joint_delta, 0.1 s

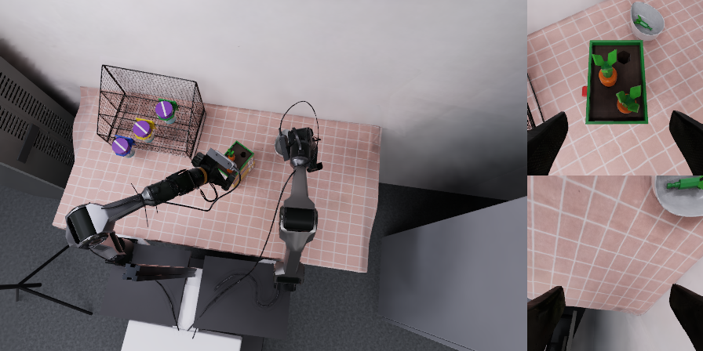R joints 2 111 -91 -19 66 -100, 427 -334 150, 19 -32 -93, 93 36 7, 99. L joints -52 96 -77 16 42 -32, 307 -25 202, 50 -28 -82, -49 -87 0, 99. Camera -6 -209 1212, 29 4 -96, 14 -99 1

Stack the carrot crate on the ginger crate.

done
